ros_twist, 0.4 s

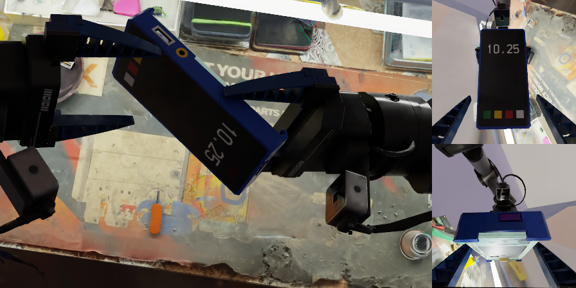R 340 4 219, -17 91 37, 42 -27 87, 88. L 357 88 237, 25 -88 -40, -42 27 -86, 100. Camera 206 -12 789, 19 3 -98, 14 -99 0

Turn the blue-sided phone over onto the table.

right_twist: {linear: {x: -0.002, y: 0.000, z: 0.001}, angular: {x: 0.00, y: 0.00, z: 0.00}}
right_gripper: {position: 0.075}
left_twist: {linear: {x: -0.003, y: -0.064, z: -0.015}, angular: {x: 0.11, y: -0.17, z: 0.31}}
left_gripper: {position: 0.101}
